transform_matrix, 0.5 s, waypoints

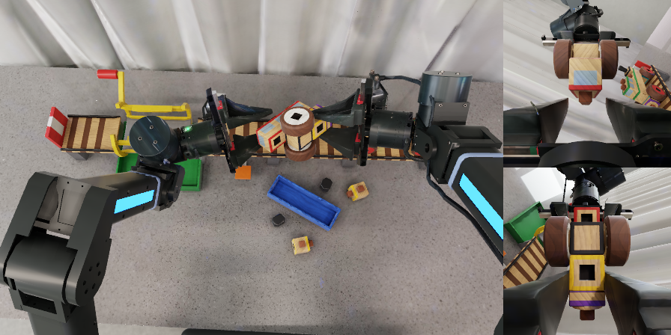R 416 -99 302, 26 93 -27, 39 16 91, 31. L 423 -22 283, 20 -98 8, -39 -16 -91, 46. Camera 150 3 845, 33 1 -94, -1 -100 -1
right matrix: -0.885 0.389 0.256 0.416 0.337 0.157 0.928 -0.099 0.321 0.908 -0.270 0.302; gripper: 0.031
left matrix: -0.897 -0.393 0.205 0.423 -0.153 -0.159 -0.975 -0.022 0.416 -0.906 0.082 0.283; gripper: 0.046

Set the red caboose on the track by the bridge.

right matrix: -0.890 0.371 0.264 0.419 0.346 0.171 0.923 -0.100 0.297 0.913 -0.281 0.301; gripper: 0.001
left matrix: -0.903 -0.376 0.209 0.432 -0.157 -0.165 -0.974 -0.058 0.400 -0.912 0.090 0.288; gripper: 0.047
